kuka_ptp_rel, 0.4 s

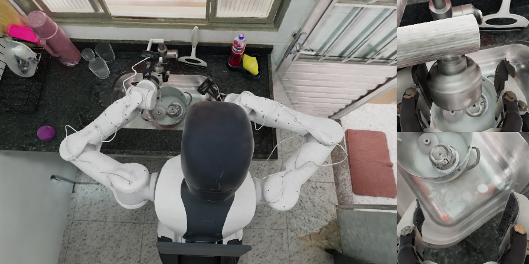R joints 9 -45 -5 -117 -1 17 40, 434 3 105, 43 60 -67, 82 -58 0, 91. L joints 29 -30 -43 -122 25 42 -52, 532 218 189, 85 -14 -50, -16 -99 0, 71. Camera -34 24 1074, 29 1 -96, 4 -100 0

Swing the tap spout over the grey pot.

L: PTP_REL {A1 0.72, A2 1.93, A3 -1.15, A4 -2.36, A5 -1.17, A6 0.39, A7 -0.17}
L: GRIP(93.5)
